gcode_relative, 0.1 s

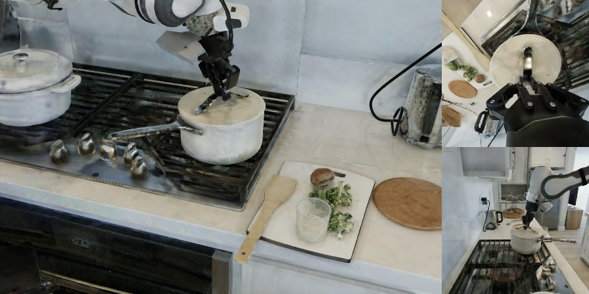R 670 191 189, 21 4 -98, -21 98 0, 22. Camera 198 -799 724, 36 77 -53, 90 -43 0

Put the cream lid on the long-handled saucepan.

G91 G1 X-1.2 Y-0.5 Z1.8 A-0.3 B0.7 C0.5 S41.3
